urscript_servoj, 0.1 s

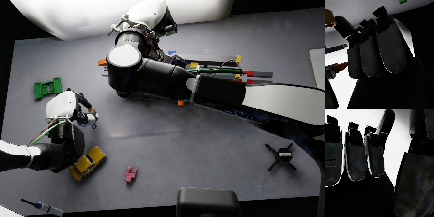R joints 6 -117 88 -65 -81 2, 477 132 242, 5 44 -90, -100 2 -4, 27, tips 48 100 69, 50 48 74, 23 76 8, 36 74 -7, 49 74 -22. L joints 73 -47 49 -71 -63 55, 362 346 50, 49 -58 -65, 77 64 1, 17, tips 27 -100 62, 26 -56 65, 13 -81 2, 28 -79 -10, 44 -78 -23. Camera 142 22 852, 28 12 -95, 7 -99 -11
servoj([0.1012, -2.0343, 1.5322, -1.1382, -1.4145, 0.0282]) # right
rq_move(181) # right
set_thumb([0.048, 0.100, 0.069]) # right
set_index([0.050, 0.048, 0.074]) # right
set_middle([0.023, 0.076, 0.008]) # right
set_ring([0.036, 0.074, -0.007]) # right
set_little([0.049, 0.074, -0.022]) # right
servoj([1.2785, -0.8286, 0.8519, -1.2436, -1.0929, 0.9591]) # left
rq_move(210) # left
set_thumb([0.027, -0.100, 0.062]) # left
set_index([0.026, -0.056, 0.065]) # left
set_middle([0.013, -0.081, 0.002]) # left
set_ring([0.028, -0.079, -0.010]) # left
set_little([0.044, -0.078, -0.023]) # left

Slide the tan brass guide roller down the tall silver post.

servoj([0.0904, -1.8867, 1.3598, -1.1373, -1.3086, 0.0297]) # right
rq_move(164) # right
set_thumb([0.048, 0.099, 0.069]) # right
set_index([0.050, 0.048, 0.073]) # right
servoj([1.2080, -0.7147, 0.7951, -1.1993, -0.9359, 1.0126]) # left
rq_move(255) # left
